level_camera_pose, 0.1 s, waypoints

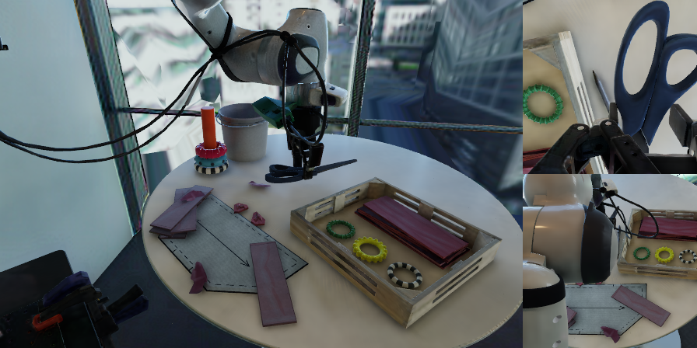R 96 364 692, 1 100 -1, -35 1 94, 51. Camera 463, 0 47 88, 100 1 0
R524591423501600499465501594051

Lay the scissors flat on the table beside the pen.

R526601427500600500443500582011
